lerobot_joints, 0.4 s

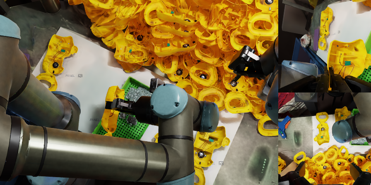R joints 91 -104 87 -73 -90 1, 371 -105 425, -1 0 -100, 0 100 0, 87. L joints 28 -92 124 -65 -78 89, 236 199 161, -20 83 -53, 28 -47 -84, 4. Camera 73 5 998, 27 16 -95, 50 -86 0
{"right_j1.pos": 90.5, "right_j2.pos": -104.1, "right_j3.pos": 87.0, "right_j4.pos": -73.2, "right_j5.pos": -90.3, "right_j6.pos": 1.0, "right_grip.pos": 99, "left_j1.pos": 28.2, "left_j2.pos": -92.4, "left_j3.pos": 124.2, "left_j4.pos": -64.6, "left_j5.pos": -78.2, "left_j6.pos": 89.2, "left_grip.pos": 4}

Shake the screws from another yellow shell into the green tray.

{"right_j1.pos": 90.5, "right_j2.pos": -104.1, "right_j3.pos": 87.0, "right_j4.pos": -73.2, "right_j5.pos": -90.3, "right_j6.pos": 1.0, "right_grip.pos": 100, "left_j1.pos": 41.2, "left_j2.pos": -116.8, "left_j3.pos": 135.2, "left_j4.pos": -82.0, "left_j5.pos": -75.2, "left_j6.pos": 104.7, "left_grip.pos": 1}
